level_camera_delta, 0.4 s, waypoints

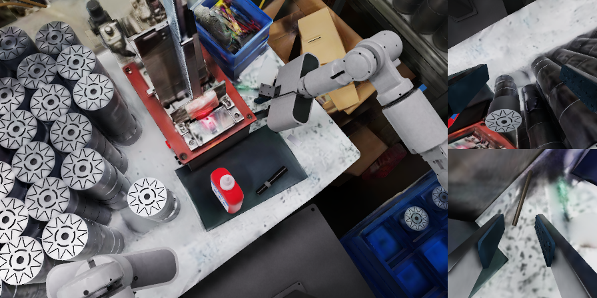R 84 837 364, -48 87 11, 24 1 97, 36. L -163 669 -11, -13 99 3, -98 -12 -17, 88. Camera 863, 0 96 30, 100 0 0

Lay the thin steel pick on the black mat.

R493509501500498500501 L500500500500500500499
